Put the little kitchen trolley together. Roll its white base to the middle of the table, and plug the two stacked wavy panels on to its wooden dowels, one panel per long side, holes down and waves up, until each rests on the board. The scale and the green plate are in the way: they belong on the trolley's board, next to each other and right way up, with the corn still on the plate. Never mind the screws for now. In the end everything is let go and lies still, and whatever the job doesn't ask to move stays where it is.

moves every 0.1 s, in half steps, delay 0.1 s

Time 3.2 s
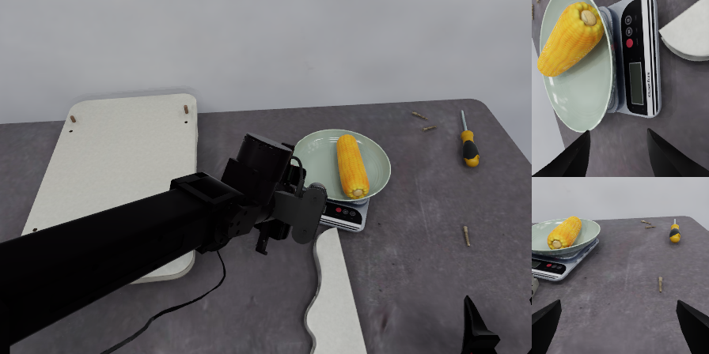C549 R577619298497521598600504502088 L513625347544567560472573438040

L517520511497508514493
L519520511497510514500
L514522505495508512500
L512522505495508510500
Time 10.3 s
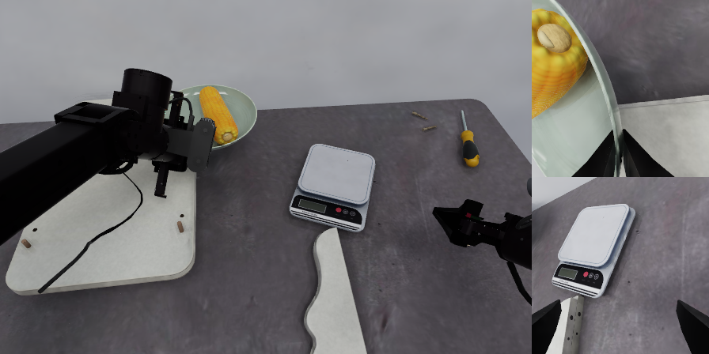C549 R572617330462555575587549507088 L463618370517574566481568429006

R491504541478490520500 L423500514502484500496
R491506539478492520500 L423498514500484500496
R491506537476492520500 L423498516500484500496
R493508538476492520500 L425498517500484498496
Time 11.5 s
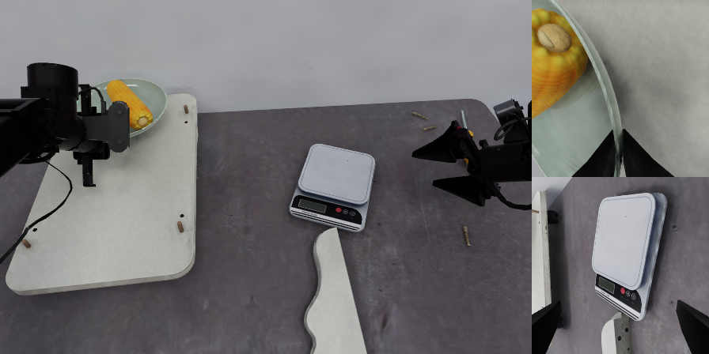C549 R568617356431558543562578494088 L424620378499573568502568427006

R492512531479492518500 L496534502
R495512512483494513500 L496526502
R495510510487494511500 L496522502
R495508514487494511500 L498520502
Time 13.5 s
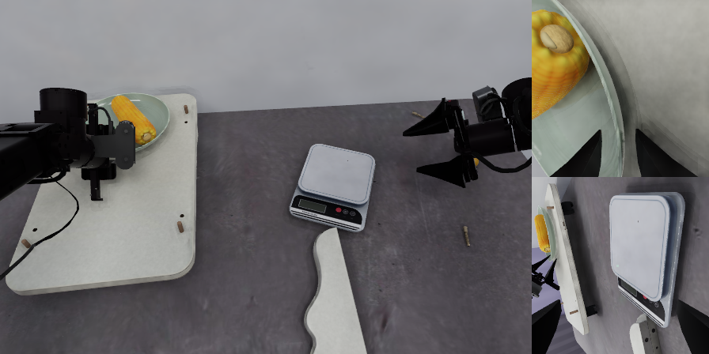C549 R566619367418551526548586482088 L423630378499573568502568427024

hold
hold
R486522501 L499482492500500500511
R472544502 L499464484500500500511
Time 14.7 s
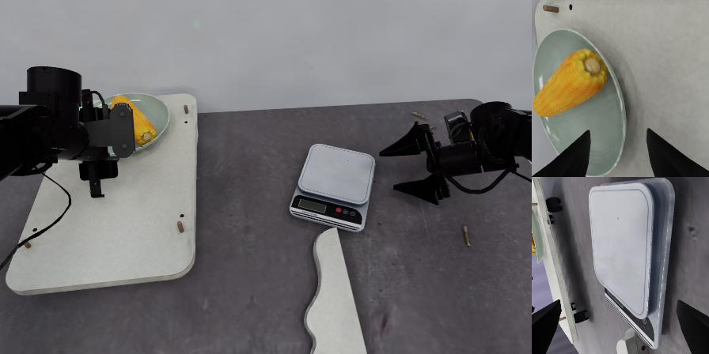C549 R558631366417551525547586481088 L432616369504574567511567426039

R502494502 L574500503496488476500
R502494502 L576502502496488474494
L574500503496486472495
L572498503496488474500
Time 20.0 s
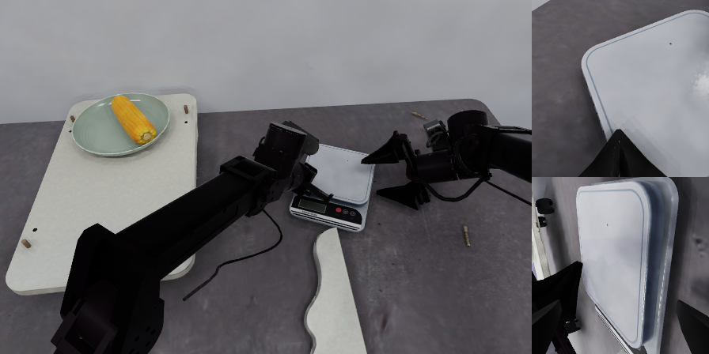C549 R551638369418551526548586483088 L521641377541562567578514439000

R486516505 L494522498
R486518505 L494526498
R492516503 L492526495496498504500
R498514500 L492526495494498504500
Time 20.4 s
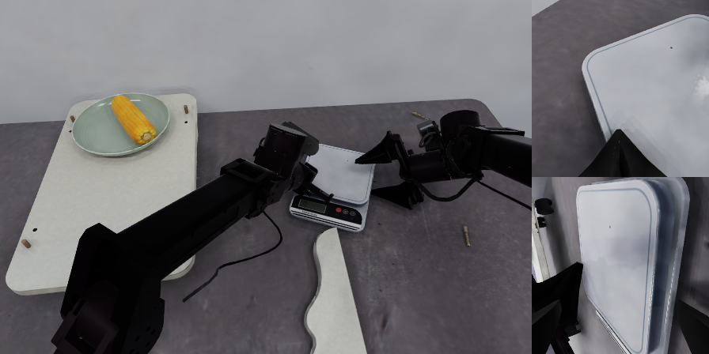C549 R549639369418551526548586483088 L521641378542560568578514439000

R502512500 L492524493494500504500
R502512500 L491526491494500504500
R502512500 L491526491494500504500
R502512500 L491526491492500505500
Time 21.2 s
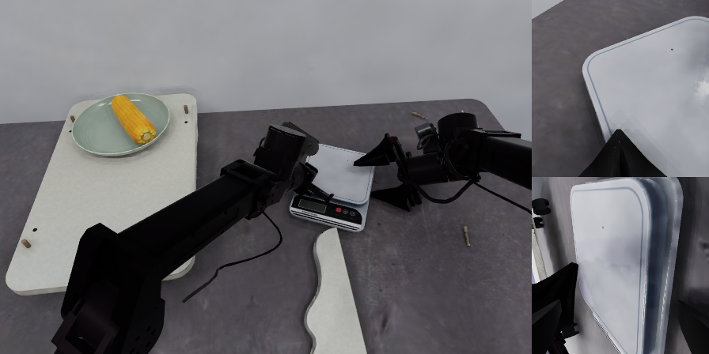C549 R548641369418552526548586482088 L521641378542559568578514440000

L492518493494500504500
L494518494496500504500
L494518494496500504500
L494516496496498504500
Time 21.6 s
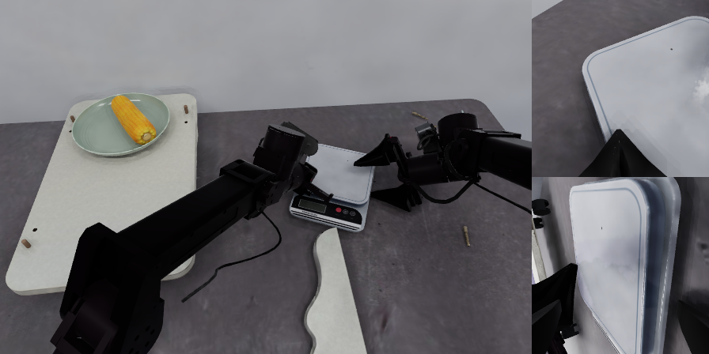C549 R549641370418552526548586482088 L521641378543559568578514439000

L494516496496498504500
L494516496496498504500
L494516496
L494516496
L494516496
L494516496496500504500
L494516496496500504500
L494516496496500504500
L494516496
R486500505 L496518494
R471500510 L498522494
R459498513 L498520494
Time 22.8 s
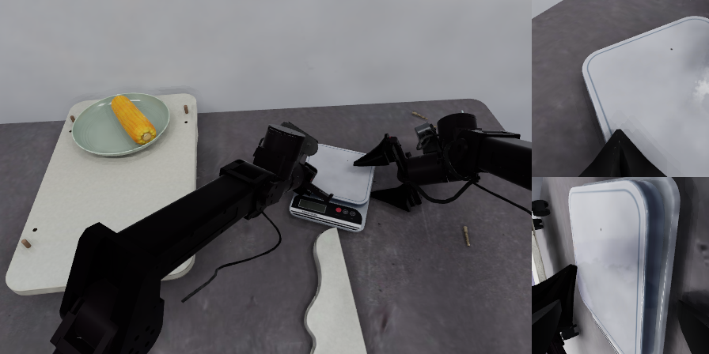C549 R548641370419552526548585481088 L521641378543560568578514439000

R457496513 L498520494
R457494513 L498520494
R453490515 L500520494
R461486509505496508486 L496520494
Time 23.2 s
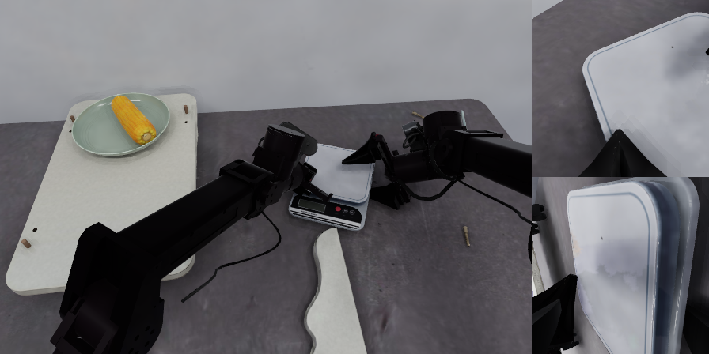C549 R543643372420554527550584480088 L521641378542560569579514440000

R474482502505496512486 L494518496
R482478499507496517479 L498518494
R490476499507496519485 L503516492
R488470499509496519478 L503516492
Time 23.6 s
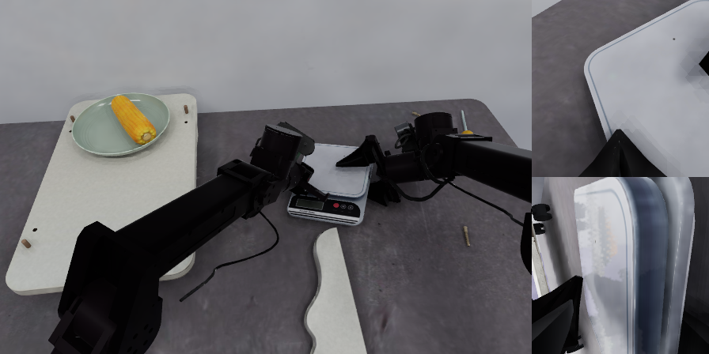C549 R540643373418550527546586480067 L519642379541560569579514441000

R484464499509494521485 L503516492
R484466499509494515460 L505512492
R484470499507494511460 L507508490
R488476497506496506460 L507482490
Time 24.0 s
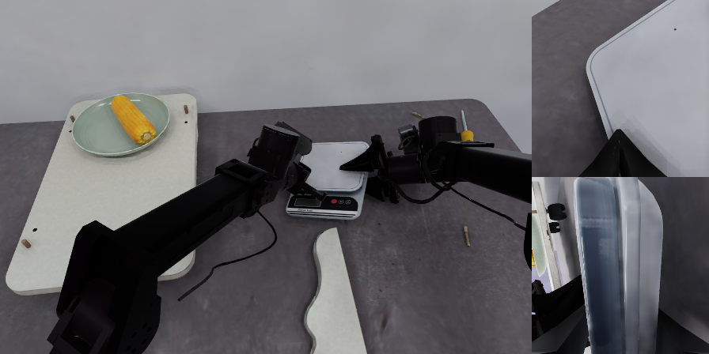C549 R539642373415544528540590482040 L518642379540561569580514441000

R488478497504496504460 L507464490
R488478497504496504461 L507454492
R488478497504496504490 L511444491504504496500
R490478497504496504490 L513436491509504493500
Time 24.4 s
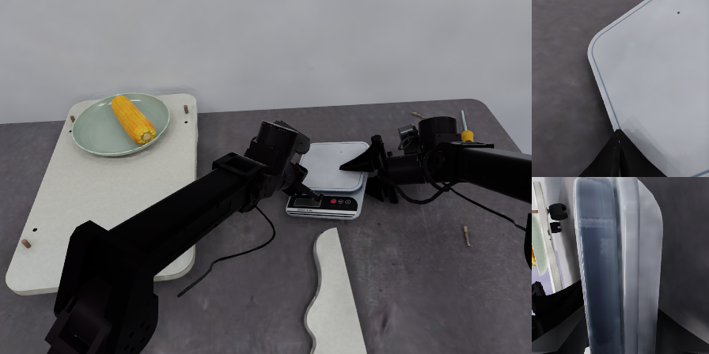C549 R539642373414543528540590483040 L515643377537567565579514441000

R492480499504496504490 L515432493513504491500
R496484500 L520428499515506487500
R498488500 L524422506519504487500
R498488500 L525418510521504485500
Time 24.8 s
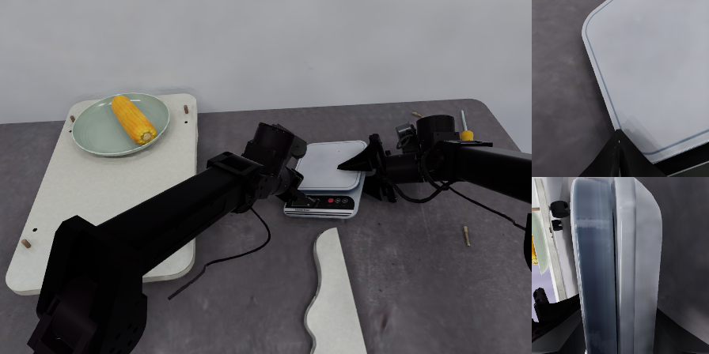C549 R538641373414543528540590483039 L513643372535571561579513440000

R500490500 L523416514521504485500
R500492502 L523414516521504485500
R502494502 L523416518521502485500
R502496502 L523420520521502485500
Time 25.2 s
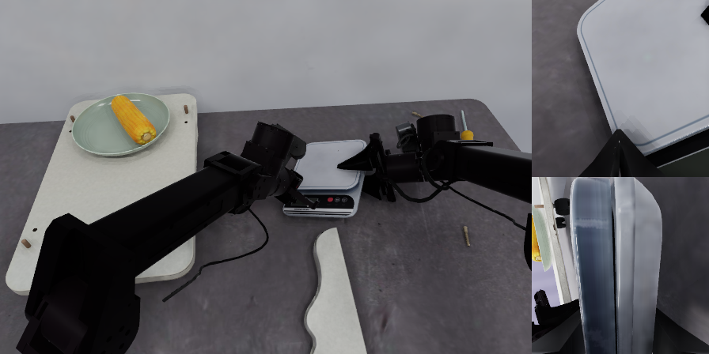C549 R538640373413542527538591484039 L513641370535571561578513439000

L522426522521502485500
L524428522521502485500
L524426524523502486500
L526424524523502486500
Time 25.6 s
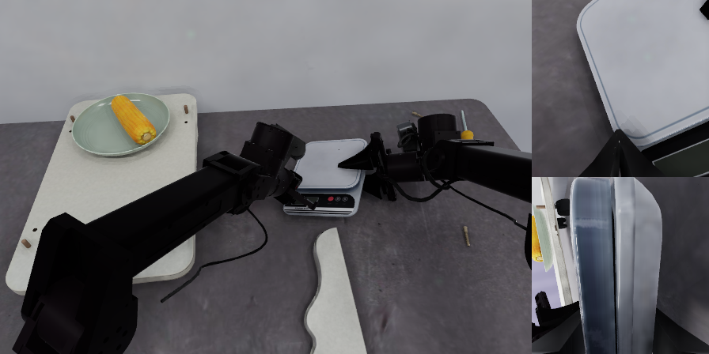C549 R538639373413541527538591484039 L512641370535572560578513439000

L526422526523502486500
L522436522519502487500
L515462513513502491500
L508486505504502496500
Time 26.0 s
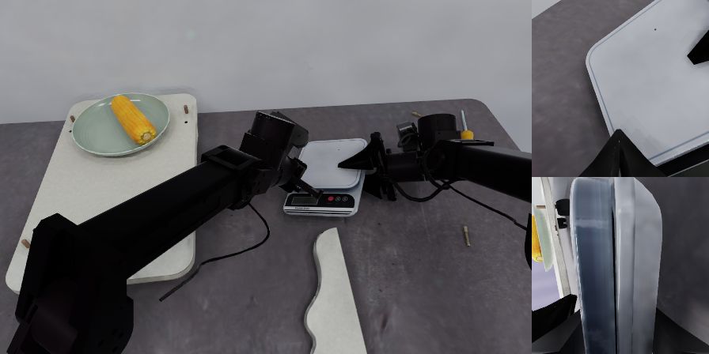C549 R538639373413541527538591484039 L515633373539564566579514440000

L504494502
L502498500
hold
L498506498
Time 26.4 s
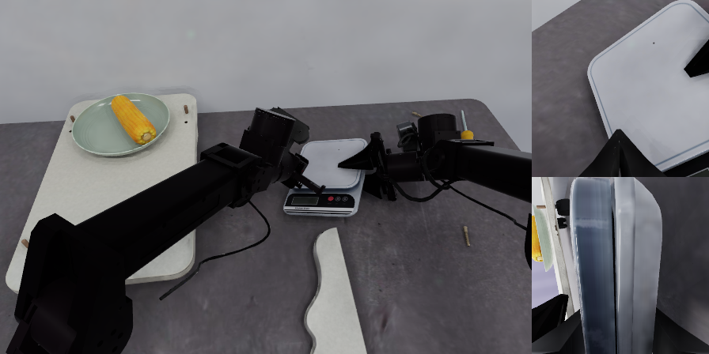C549 R538639373413541527538591484039 L515631373540563567579513440000

L500502500
hold
hold
hold
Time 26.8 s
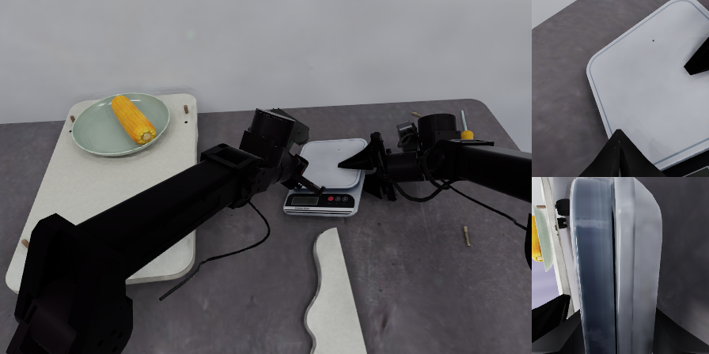C549 R538639373413541527538591485039 L515631373540563566579513439000

hold
R500496500 L482496477503504508500
R500490500 L463490451507506515500
R500488500 L456476443511508517500
R500490500 L472470470513504511500
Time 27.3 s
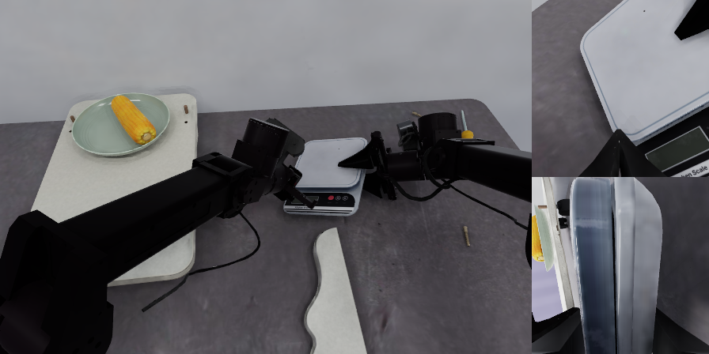C549 R538638373413541527538591485039 L511633366539566565575518437000

R500492498 L470476468511504511500
R500490498 L461486453511506515500
R500488498 L454480443511508519500
R500490498 L472476466511506511500
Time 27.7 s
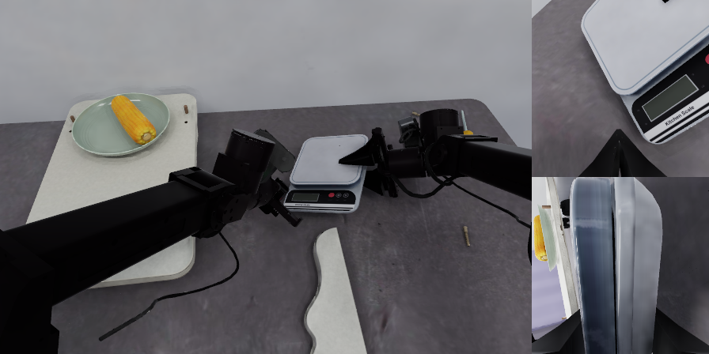C549 R538636373413541528538591485039 L504630357536566566571528435000

R500476498 L470478466511504513500
R500462498 L461482453511506515500
R500450500 L454478443511506519500
R500464500 L470478466509504511500
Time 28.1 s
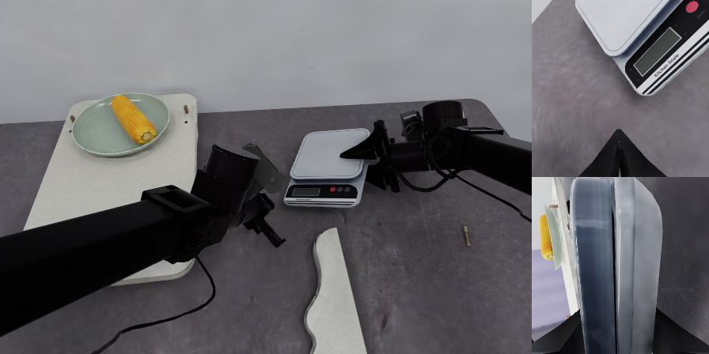C549 R538631373413541528538591485039 L497627348532566568565537433000

R498468498 L471482464509506513500
R498466496 L461484451509506517500
R500456496 L452478442511508519500
R500466498 L469480464509504513500
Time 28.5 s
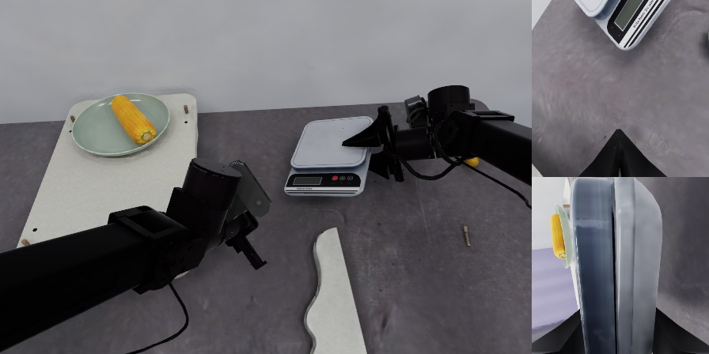C549 R538623373413541527538591485039 L491625339529566570557546432000

R492472495 L469484464509504513500
R487476489494498500490 L461484451511506515500
R481468487494496498490 L454478441511508517500
R487474491 L469482464509506513500
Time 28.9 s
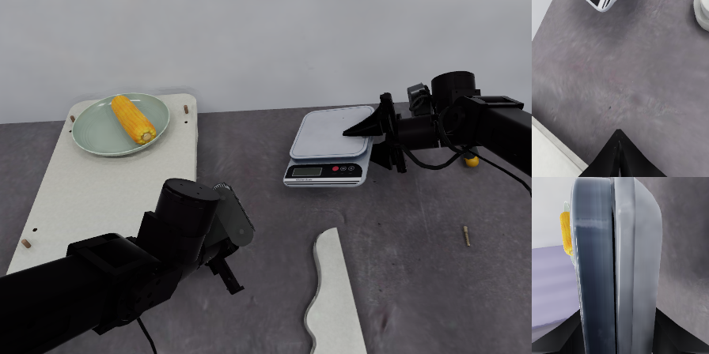C549 R537617373413541526538591485039 L484622330526565572550554432000

R475482484498494498490 L465488463509506515514
R464488475498490498490 L453494454509506519507
R452484468496486498490 L446488448511508519500
R444478464498484498490 L439492451511508521504
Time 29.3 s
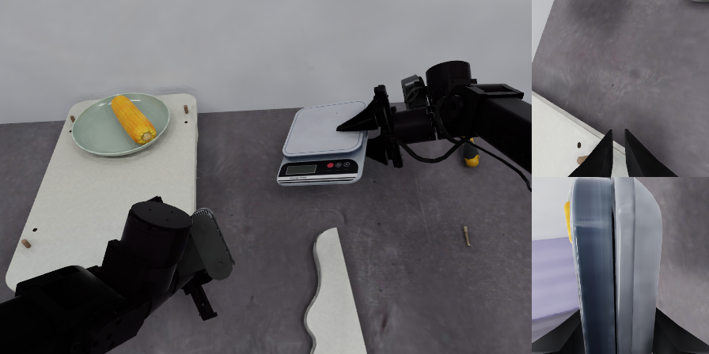C549 R532613370412541522539591487039 L477620321524563574541562433007

R441480460498484500490 L433498455510508523507
R449484462498486500490 L435500461510508523500
R448486464498484500490 L432506467510508523514
R447486462496484498490 L430512471510510523514
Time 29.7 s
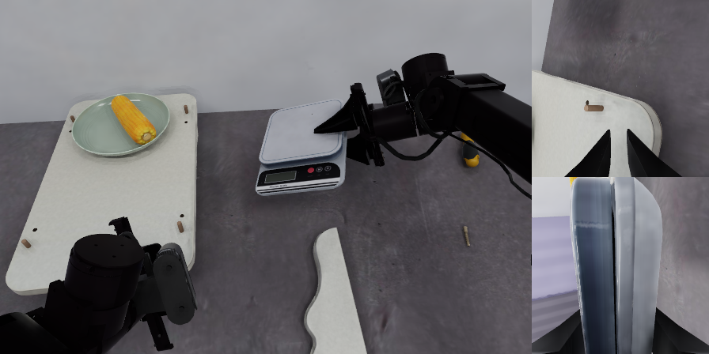C549 R521608363410541514541591492039 L465620313519561576527571436015

R447486462496484500490 L432512473513510521508
R447492462496484500490 L433512479513512521518
R448494464496484498490 L431514483513512521518
R450492466496486498490 L435514485513512519510
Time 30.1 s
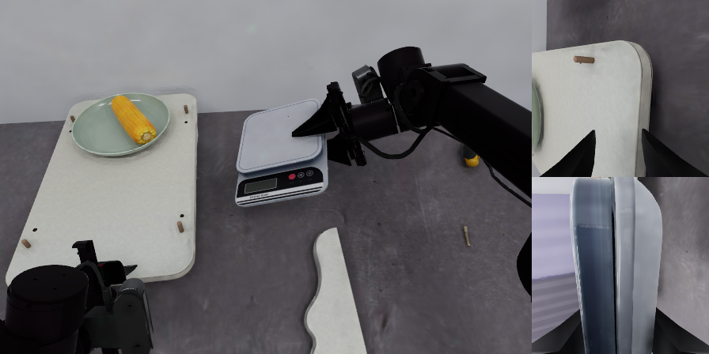C549 R512604357409542505542591497039 L451624308515560579513578439037

R466502475494490498490 L457508491511510513500
R473508480492492497490 L466504494509508511518
R477510484494492498490 L466502494509508511518
R475508482494492498490 L467504492507506511510
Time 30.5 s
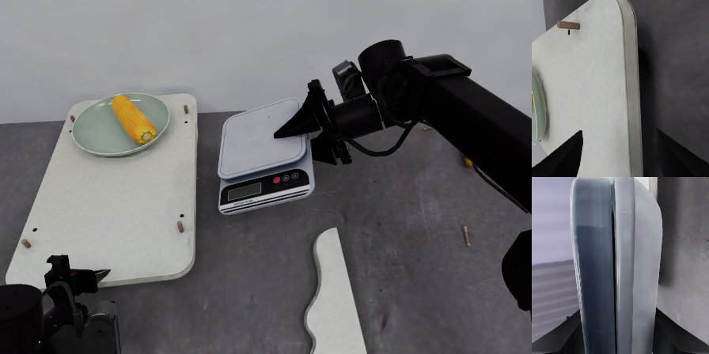C549 R505601353409542499542591500039 L441627306513557581502581442055

R477508482494494498490 L474504494507506509500
R483510487494496498490 L480502495506506506500
R487510491494496500490 L484500495506504504500
R489510491494496500490 L486498497506504502500
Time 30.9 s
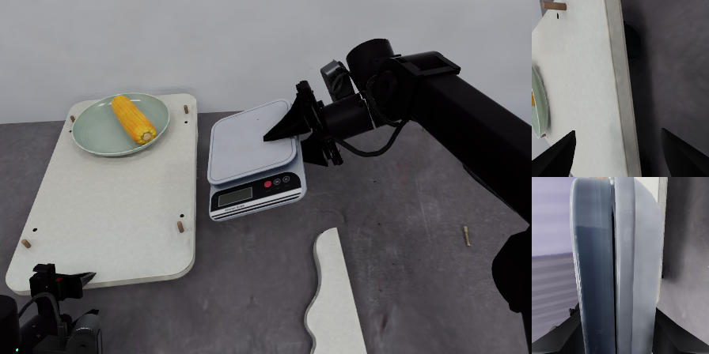C549 R501600350409542495542591502039 L436629305512556582496583444060

R487512491494496498490 L486500497504502502500
R487512489494496498490 L486498497506502504500
R487510489494496498490 L486500495506502504500
R492512493494498498490 L492498497
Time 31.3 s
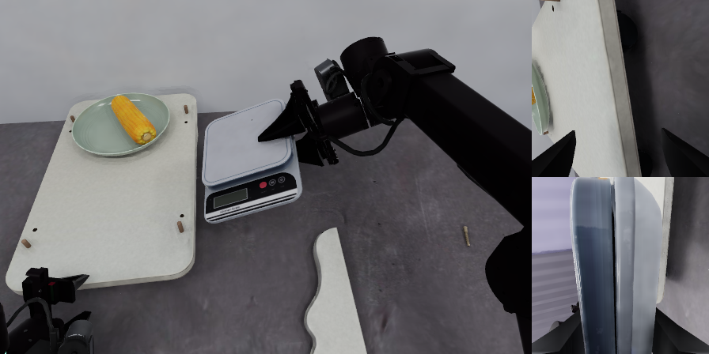C549 R499599349410542493542591503039 L433630305511555583493583445060

R496514496494498498490 L498496498
R498516498494500498490 L500494500
R498516498494500498490 L500496500
R498516498494500500490 L500496498
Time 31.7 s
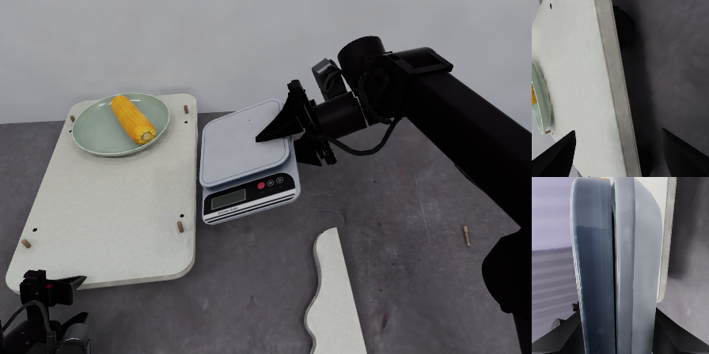C549 R499599349410542493542591503039 L433630304511555583491584446060

R498514498 L500496498
R498512498
R498504500
R500504500
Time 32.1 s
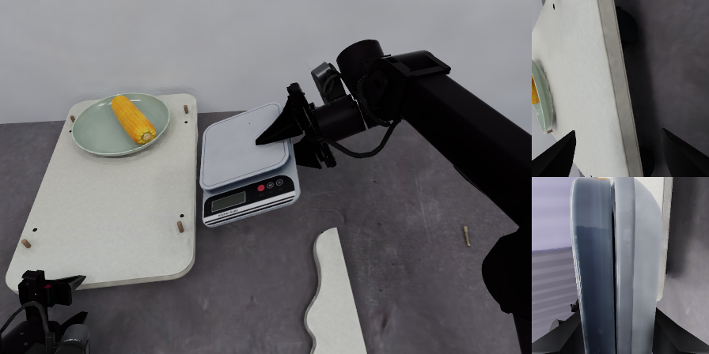C549 R498600349410543492543590501039 L433629304511554583491584447060

hold
hold
hold
L503514520
L507528541
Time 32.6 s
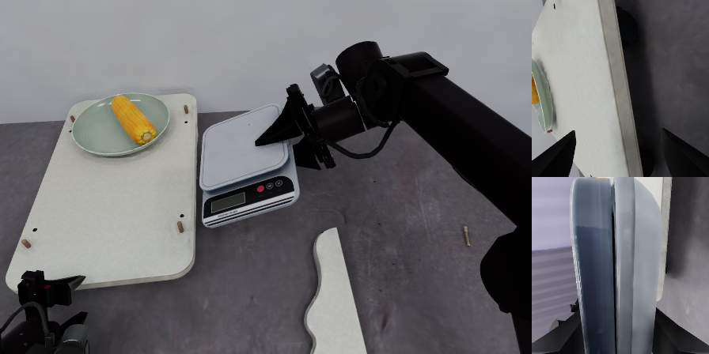C549 R498601349410542492542591501039 L433630305511554583492584446060

L507526547
L505512544
L503508540
L503512536
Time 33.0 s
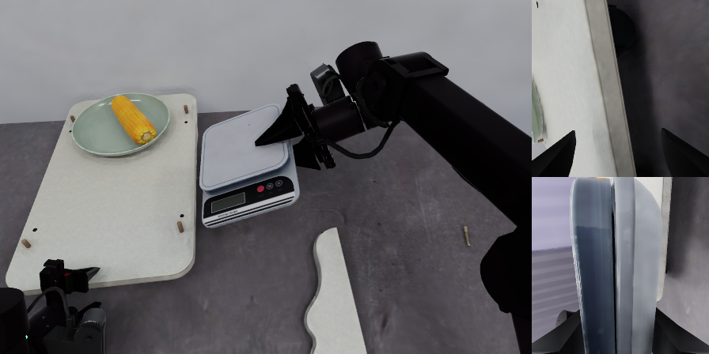C549 R498601349410542492542591501039 L434636312512555583492583445060

L502506524
L501500512
L500496504502500500460
L500498502500500500460
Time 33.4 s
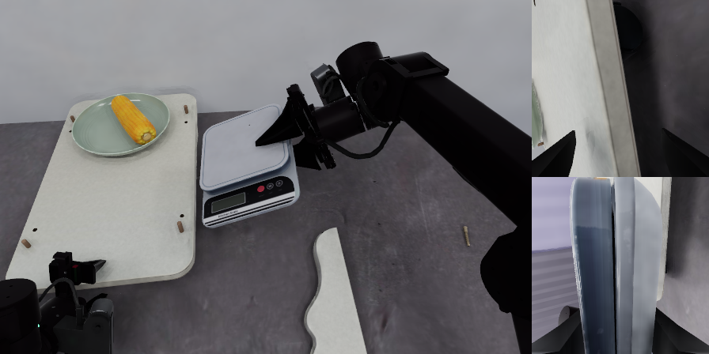C549 R498601349410542492542591501039 L435637315512554583492584446053

L500498502500500500460
L500502500498500502470
L500502500498500502470
L500502500498500502470
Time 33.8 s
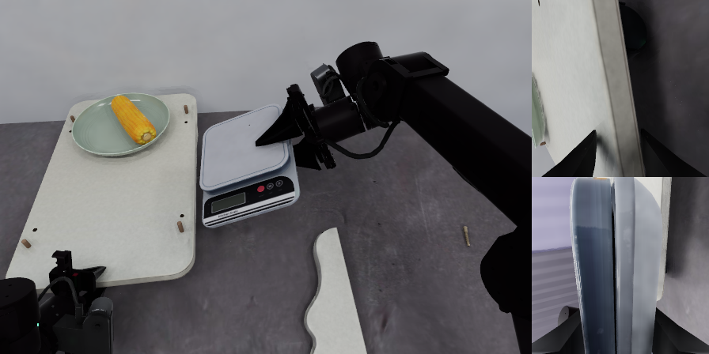C549 R498601349410542492542591501039 L435636315512554584493584447031

L512502495
L527504492
L551502484500502502490
L570502477500508502490
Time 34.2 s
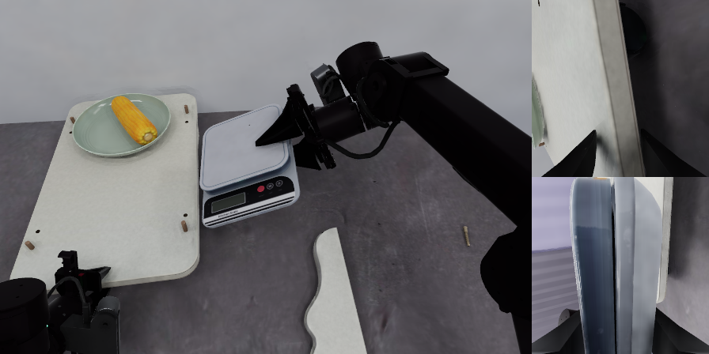C549 R498601349410542492542591501039 L437636315510554584494584446031

L555502482500510502490
L564502481500514502490
L576502477500516502490
L557502482500512502490
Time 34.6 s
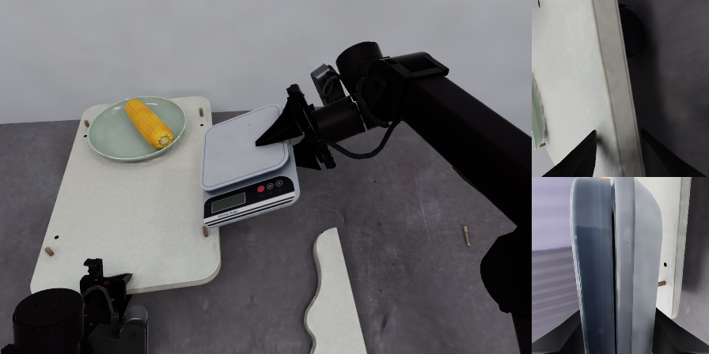C549 R498601349410542492542591501039 L447636312511554584493584447031

L559502482500512500490
L570502481498512502490
L553502484498508502490
L557502482498510502490
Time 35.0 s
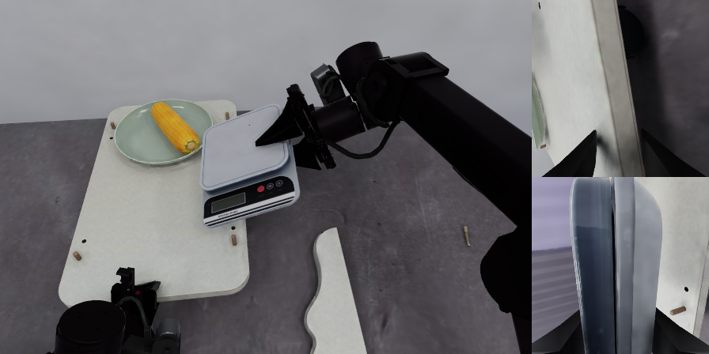C549 R498601349410542492542591501039 L459636309515554583491584447031

L564502481500510502490
L553502482500510502490
L545502485500510502490
L543502485500508502490
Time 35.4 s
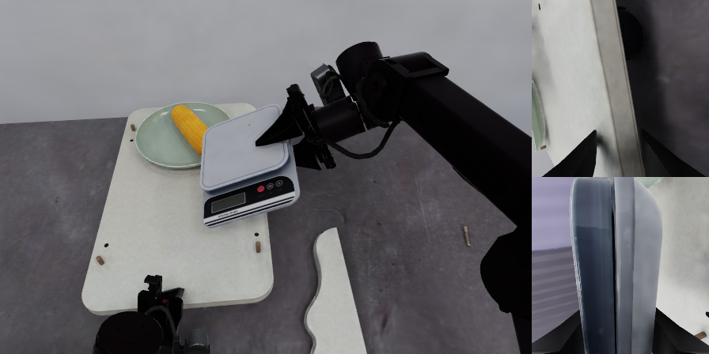C549 R498601349410542492542591501039 L468636306518554583489584447031

L529502490
L515502493
L504502498498502502540
L502502498498502502540
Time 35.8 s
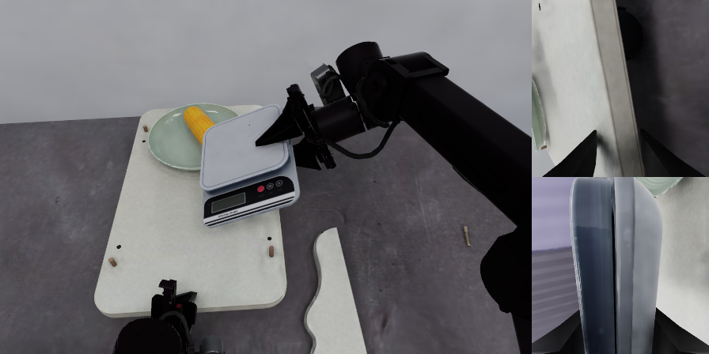C549 R498601349410542492542591501039 L472636305519554582488584448033

L502502498500502500534
L504498500502502498514
L504496500
L504498500
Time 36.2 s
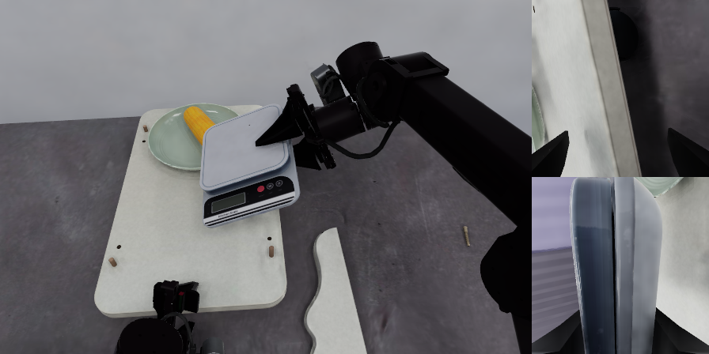C549 R498601349410542492542591501038 L472637305519554582486584447070

hold
hold
L495476480
L489452459
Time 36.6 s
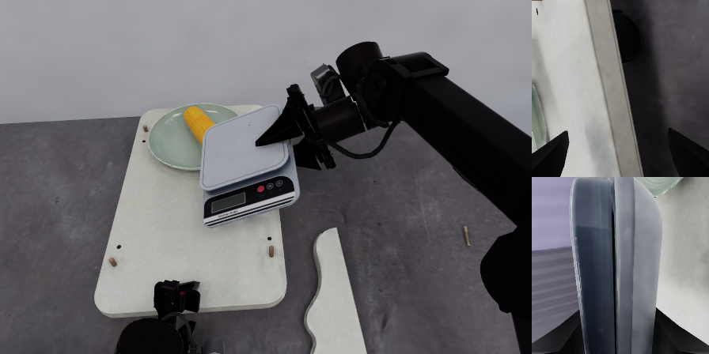C549 R498601349410542492542591501038 L473636304520554582487584448070

L488468467
L487498485496496504500
L492506497
L496502500
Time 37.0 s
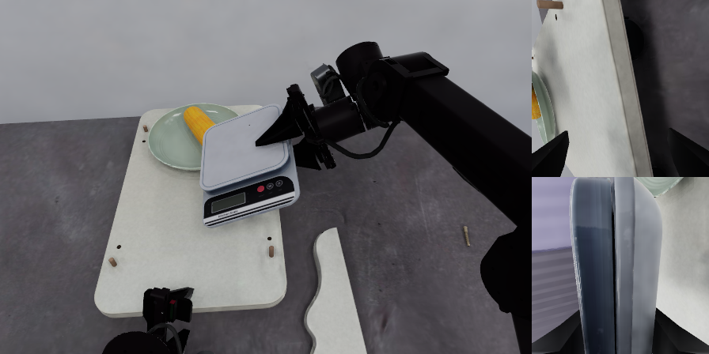C549 R498601349410542492542591501038 L472631299521554582486584448070

L496500502
L496500502
hold
hold
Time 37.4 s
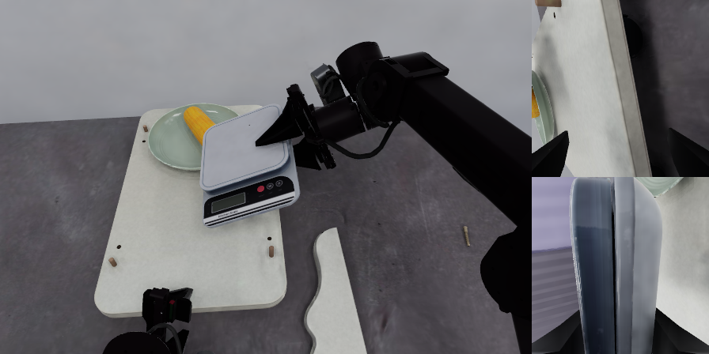C549 R498601349410542492542591501038 L471631299520554582487584448070

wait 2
R473508488 L488472501
R448516476500502498490 L476444500
R430516471 L472430498
R424510472506504496490 L472444496496502500500
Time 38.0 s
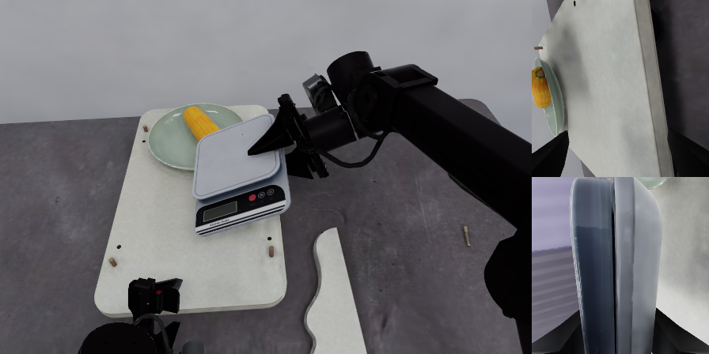C549 R493604345410543490543590498038 L468623300519553583489585449070

R429510479506506498490 L472452498494500498500
R439514490506510496490 L476454500494500494500
R439522490506510496490 L475458506493496485500
R437526487508508497490 L475462512491492479500
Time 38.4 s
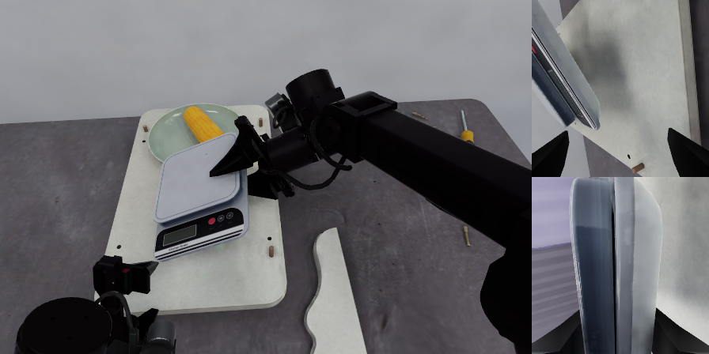C549 R480608338410543490544590498038 L463613301519554582493584447070

R454518495508508499490 L483476509493494481500
R473532506508508499490 L485476511492492475500
R491552517508508499490 L481472515490488471500
R497542520508508497490 L487474513494492475500
